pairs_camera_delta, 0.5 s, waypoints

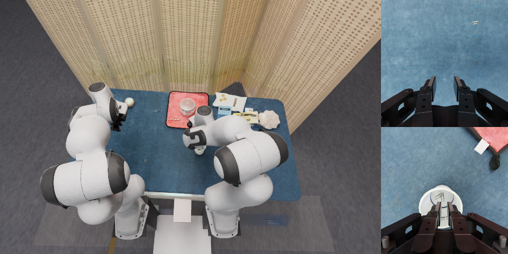R 59 89 1246, -2 51 86, 82 -49 31, 11. L -398 -3 1150, -2 51 86, -5 86 -51, 28. Camera 1231, 2 -51 -86

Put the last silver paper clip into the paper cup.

R: position x=-211 y=+36 z=-46 rotation rx=-0.1 ry=+7.8 rz=+14.2 grip=+16 | L: position x=+0 y=+0 z=+0 grip=+1
